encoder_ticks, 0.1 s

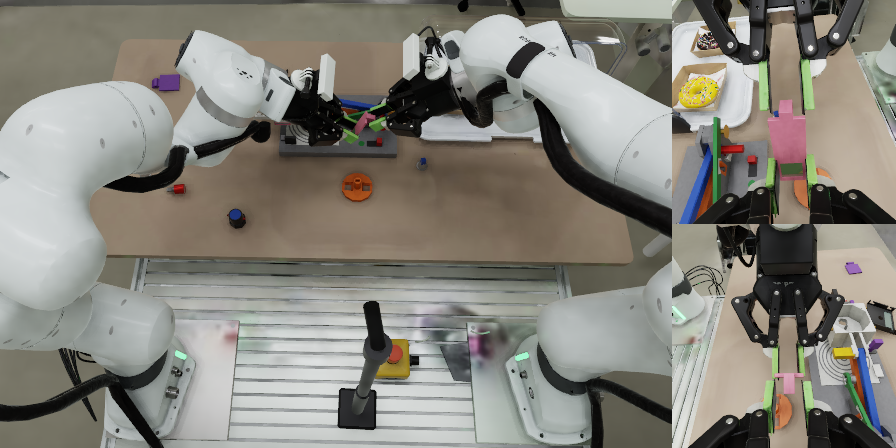R joints 9 -20 19 -141 73 127 -104, 391 -41 222, 3 79 -61, 100 -4 -1, 27. L joints -11 -13 -20 -138 -77 131 116, 393 10 178, -4 -79 -61, -100 4 1, 27. Camera -208 25 1051, 42 1 -91, 2 -100 0
2149,1817,2263,440,2881,3496,868,27,1928,1904,1825,475,1176,3543,3369,27

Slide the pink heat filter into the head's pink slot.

2151,1826,2267,443,2889,3504,861,28,1928,1904,1825,475,1176,3543,3369,0
